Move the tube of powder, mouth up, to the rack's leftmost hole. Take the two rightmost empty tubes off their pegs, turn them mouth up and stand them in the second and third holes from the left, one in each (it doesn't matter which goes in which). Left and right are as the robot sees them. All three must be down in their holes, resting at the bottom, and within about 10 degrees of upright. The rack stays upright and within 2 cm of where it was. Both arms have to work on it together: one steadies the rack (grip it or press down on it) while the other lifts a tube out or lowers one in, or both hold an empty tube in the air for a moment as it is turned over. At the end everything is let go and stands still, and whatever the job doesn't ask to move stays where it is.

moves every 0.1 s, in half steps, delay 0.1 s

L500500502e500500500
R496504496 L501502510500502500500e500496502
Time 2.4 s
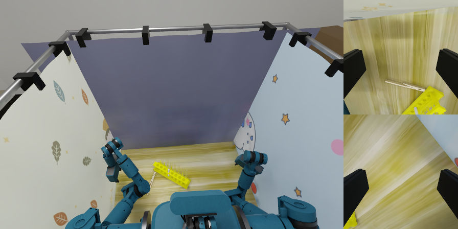C547 R612768378499596529579519441072e589761329 L404767364498600498497502600073e450741336

R496504496 L501502518498506500500e500494506
L501502524498510500500e497490510
L502502532498512500500e499486512
L504502540496514498500e497482516
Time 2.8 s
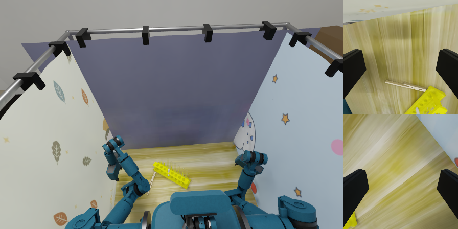C547 R612768378499596529579519441072e589761329 L404768369497600495504505600073e450739338

L506502546496516498500e497478520
L507502550496518500500e497476520
L511502555494520500500e497474522
L515504561494524498500e497470524
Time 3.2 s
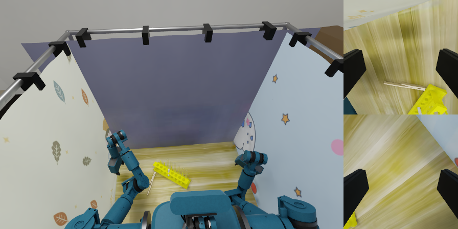C547 R612768378499596529579519441072e589761329 L405768379496600491517509598073e449733342

L519504565494526498500e497466524
L525504565494528498500e497464524
L531504568496530498500e495462524
L537504568494532498500e495458526
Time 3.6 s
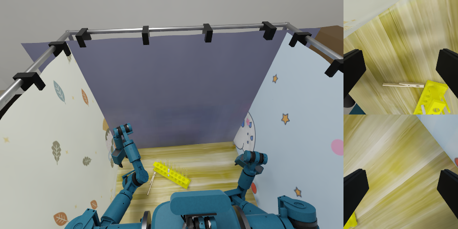C547 R612768378499596529579519441072e589761329 L409769393495599488538513592073e448726347

L543504566494534496500e495454526
L549502565496534496500e495452524
L555502561494536496500e495452524
L561502557494538494500e493448524
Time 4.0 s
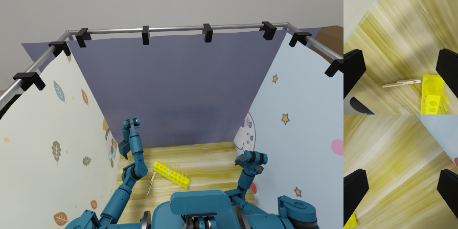C547 R612768378499596529579519441072e589761329 L419770408493599485561516577073e447716352

L567500551496538494500e495448520
L574498544496538494500e497448518
L578498536496538494500e497448516
L581496528498540494500e497448514
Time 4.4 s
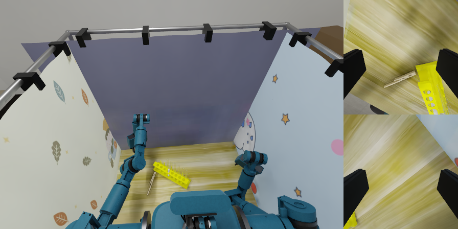C547 R612768378499596529579519441072e589761329 L434770418493598484582515555073e446704357

L583494518498540494500e499446512
L588494506496540494500e495444512
L590494497496540492500e493444512
L591492489497538490500e494446510
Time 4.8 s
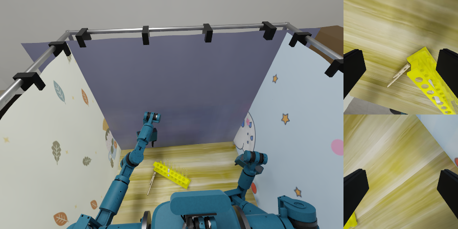C547 R612768378499596529579519441072e589761329 L450768420492598484595513528073e445693359

L587492478494538492500e494438510
L582492470494538494500e494428510
L572490464496536494500e504426504
L562486459498534496500e494432504
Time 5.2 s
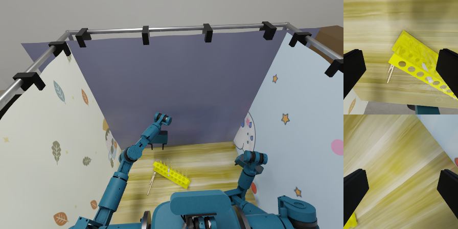C547 R612768378499596529579519441072e589761329 L468767415492598484600508498073e444682360

L556488453496532496500e500452498
L553490451496530496500e504460496
L547492444496530496500e500460496
L541492442494528496500e500462496
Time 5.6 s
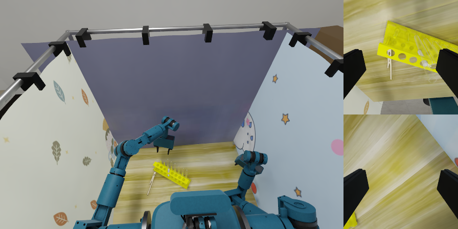C547 R612768378499596529579519441072e589761329 L479765404490598484596505474073e443671360

L535492444494524498500e502468494
L529492449496520498500e500470494
L525494451496518498500e498470496
L518494457496516498500e498474496
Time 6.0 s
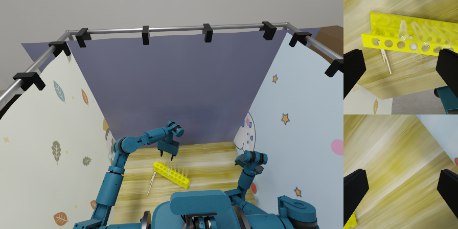C547 R612768378499596529579519441072e589761329 L485763394489598482591503458073e442664359

L514496463496514498500e496478496
L512496471498510498500e498484498
L509498478498506498500e496488498
L505498486e500494498
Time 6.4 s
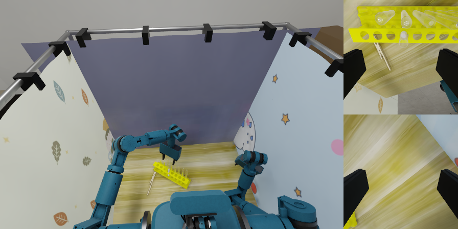C547 R612768378499596529579519441072e589761329 L487763387488598482587501450073e442660359

L502500492e500496500
L502500496
L504500496
L504502496
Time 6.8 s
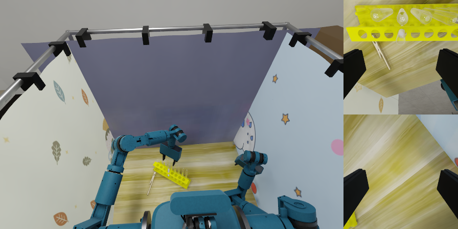C547 R612768378499596529579519441072e589761329 L488762386489598481586500450073e442659358

L502502498
hold
L504500498
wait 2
R500500502e502500500
R500504508502502500500e502504494
R499508514506506500500e505510486
R495512518506508502500e507514480
R491516524508508504500e509516474
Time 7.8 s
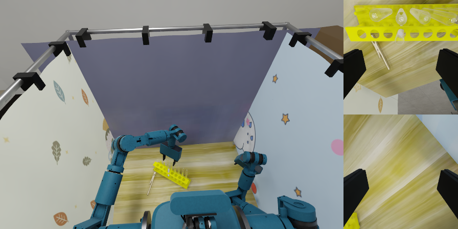C547 R611770381499595533576522439072e589762326 L488762386489598481586500450073e442659358

R485520527510510506500e510520466
R479524527512510509500e512522461
R471526529511512511500e514524455
R463530526511514515500e516524453
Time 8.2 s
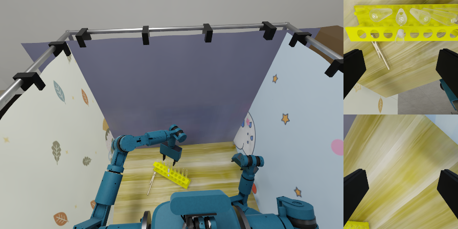C547 R607774388496591542568533435072e592767318 L488762386489598481586500450073e442659358

R453532524511512521500e517524447
R441534519509512524500e519524443
R429534512509514528500e519522439
R422534506506516534500e519522435
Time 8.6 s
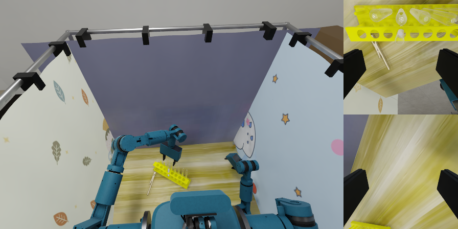C547 R594780393484584551553551432072e596772306 L488762386489598481586500450073e442659358

R414536496502514538500e519518435
R409536485498514542500e520516431
R403534473492516546500e520514431
R402530465490516548500e520510429
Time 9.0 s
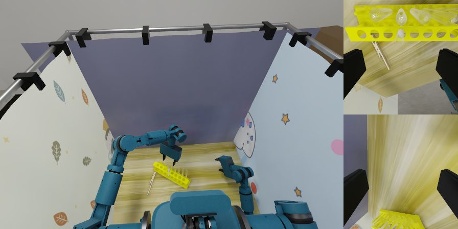C547 R573787392464576554524564427072e600775292 L488762386489598481586500450073e442659358

R404524459485516549500e520508429
R406522449479516551500e520504431
R409518445477516549500e519502433
R417512444475518549500e519498433
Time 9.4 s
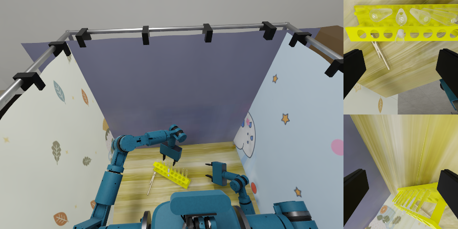C547 R552791382443564551489556418072e604776277 L488762386489598481586500450073e442659358

R425506442474516547500e517496437
R433506441472514545500e515494441
R441502445472514541500e515494447
R450500449472514537500e514492453
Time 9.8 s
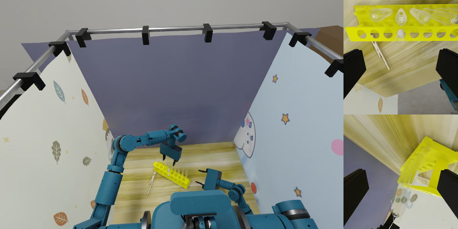C547 R536791370428551547463530412072e607776265 L488762386489598481586500450073e442659358

R460498456474512533500e512492459
R468498462479510527500e510492466
R475498471483508521500e507494472
R483500479487504513500e505496482
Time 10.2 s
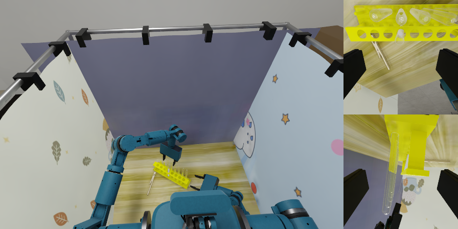C547 R529790363422542546452506412072e609774258 L488762386489598481586500450073e442659358

R491502488492502508500e503498490
R496500494e502498494
hold
hold
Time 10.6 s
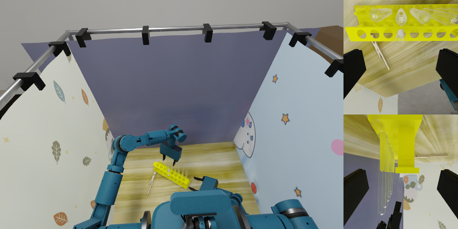C547 R528790361421541545451501413072e610774256 L488762386489598481586500450073e442659358

hold
hold
R494504504500500500478 L498506498502500498460
R490506505500500500478 L498510498506500496460
R484508509500500500489 L496516498506500494471
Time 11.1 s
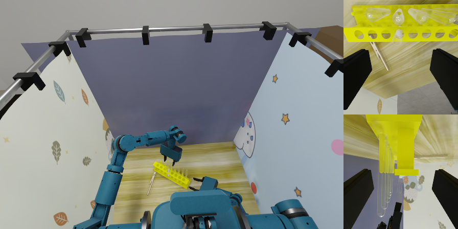C547 R527791361421541545451501413054e609774256 L488764386491598483586500450044e441659359

R479510513 L496522500506500494487
R484508509e511502515 L498518500504500496495
R484508507e515504515 L498518498504500496500e480514507
R480512509 L496524498e476516509
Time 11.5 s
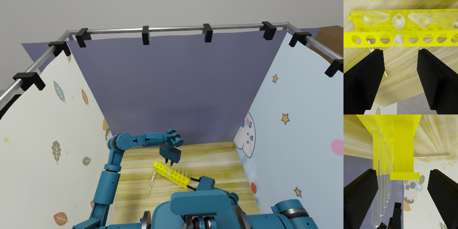C547 R523793363420541545451500413052e608774259 L487768386494599488587499450033e437658359

R486508509 L498518498502500498500
R488504505 L500518500
R488504505e511502513 L498524500
R492504504e517502513 L498518498
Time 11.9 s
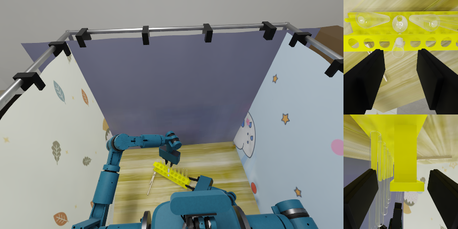C547 R519794365420540545451500413052e608775261 L488772386495599489586498450032e435661361

R498504500500500498476 L500518498
R500500500500502500476 L500526502e494528506
R500500500500500502488 L500520498e492526506
R500500500500500500495e518502509 L502520496
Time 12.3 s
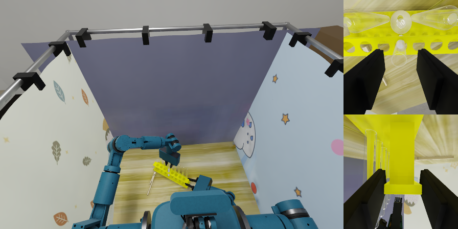C547 R519795365421541545451500413034e610775262 L488777386495599489586498450032e435665361

R500500500500500498495e518502509 L500524500
R500502500500500500495 L500516498
R500500500500500502505 L500510498
L500512500
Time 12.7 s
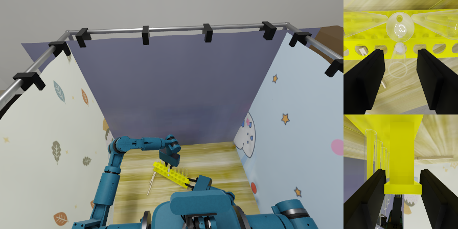C547 R519795365421541545451500413034e611775263 L487780386496599489587498450032e435668362

L500508500500500500477e494514504
L500502500500500500477e492510502
L500500500500498500489
L500500500500500500494
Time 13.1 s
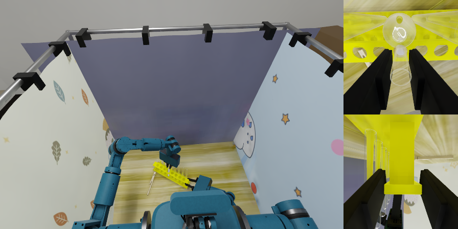C547 R519795365421541545451500413034e612775263 L488781386495599489587498450016e434669362

L500500500500500500494
L500500500500500500494
L500492500500500500504
L500484500
L500476502
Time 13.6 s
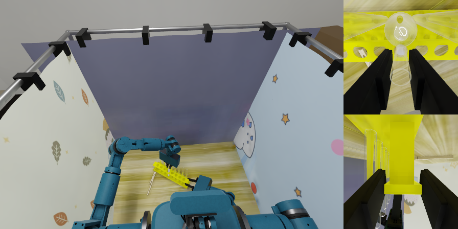C547 R519795365421541545451500413034e612775263 L488780386495599489587499450016e434669362

L500472502
Re512500507 L502476502
Re514500507 L502476502
L500474502e488494501
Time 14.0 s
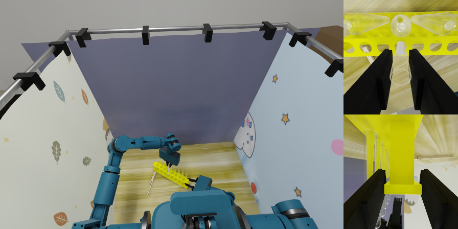C547 R519795365420540545451500413034e613775264 L488775386495599489587499450016e433666362

L500476502e488498501
L502476500
L502476502
L502476502
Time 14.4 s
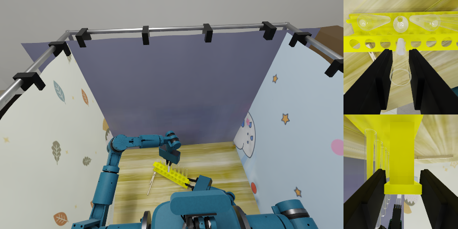C547 R519795365420541545451500413034e613775264 L488769387495599489587499450016e432664362

L500486500
L500488502
L500484502
L500484500
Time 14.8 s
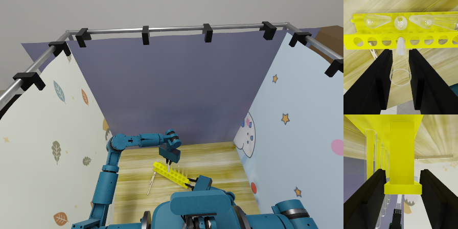C547 R519795365420541545451500413034e614775264 L488766387495599489587499450016e432662361

L500484500
L500486502
L502488502e492506502
L502490500e492506502
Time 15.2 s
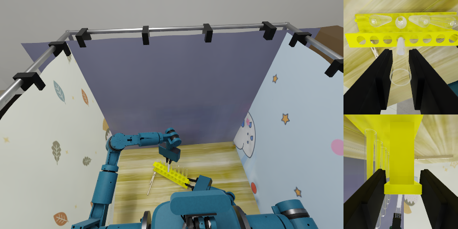C547 R519795365420541545451500413034e614775264 L488762387495599489587499450016e431660361

L502492498
Re510500506 L500492500
Re510500506 L500492502
L500492502
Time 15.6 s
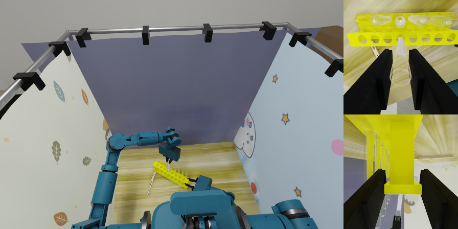C547 R519795365420540545451500413034e615775264 L488761387495599489587499450016e430660361

L500492500
L500494500
L500496500
L500494500
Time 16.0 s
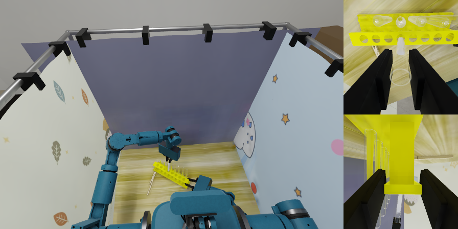C547 R519795365420541545451500413034e615775265 L488760387495599489587499450016e430660361

L500496500
L500498500e494508502
L500496500e494508504
L502496500
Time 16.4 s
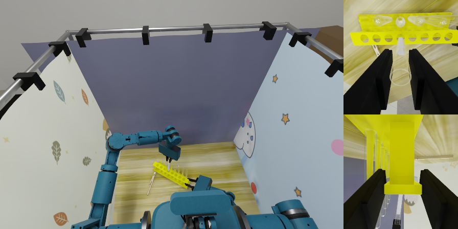C547 R519795365420541545451500413034e615775265 L488758387495599489587499450016e430660361

L500494502
L500494500
L500496500
L500496500
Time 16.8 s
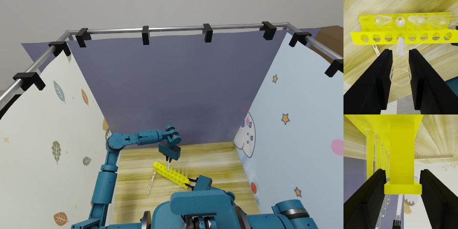C547 R519795365420541545451500413034e615775265 L488758387495599489587499450016e429660361

L500496500
L500496500
hold
hold
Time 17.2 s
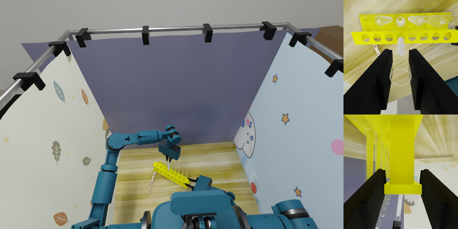C547 R519795365420541545451500413034e615775265 L488757387495599489587499450016e429659361

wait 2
L494502504e498490498
L475506511504504498500e494462492
L449508519508506496500e487430483
L420506528510500499500e483414475
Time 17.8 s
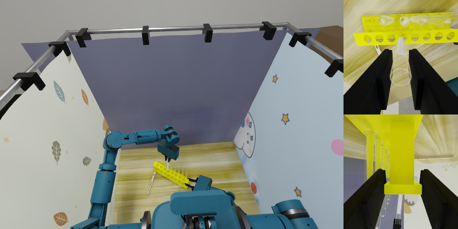C547 R519795365420541545451500413034e615775265 L483758389497600492585498448016e428652359

L408496537512494499500e484412469
L408494531510492499500e485426471
L441492523508492498500e489452479
L473494511504496500500e496482492
